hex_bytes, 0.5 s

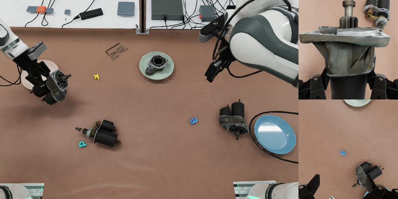R 257 580 406, -1 100 -1, 74 1 67, 87. L -440 810 490, 49 79 -37, 2 -44 -90, 61. Camera 951, 3 89 46, 100 -3 0

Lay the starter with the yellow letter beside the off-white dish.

8008008008008008000016E66EEA0E7F562C742C19
